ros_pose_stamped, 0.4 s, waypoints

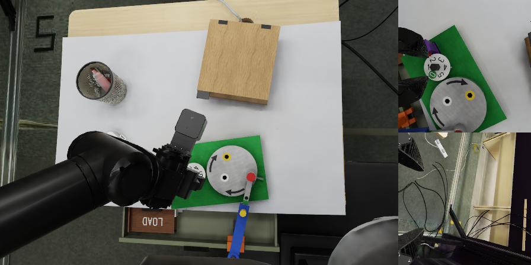R 486 -335 195, 79 22 -57, 27 -96 0, 92. L 121 369 105, 0 0 -100, -37 -93 0, 31. Camera 147 216 865, 10 17 -98, 3 -99 -17
right_pose: {position: {x: 0.4860, y: -0.3351, z: 0.1952}, orientation: {x: -0.878, y: -0.121, z: -0.459, w: 0.064}}
right_gripper: {position: 0.0924}
left_pose: {position: {x: 0.1209, y: 0.3690, z: 0.1053}, orientation: {x: -0.982, y: 0.188, z: 0.001, w: 0.002}}
left_gripper: {position: 0.0306}

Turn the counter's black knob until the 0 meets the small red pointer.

left_pose: {position: {x: 0.1211, y: 0.3674, z: 0.0602}, orientation: {x: -0.982, y: 0.190, z: 0.002, w: -0.004}}
left_gripper: {position: 0.0302}
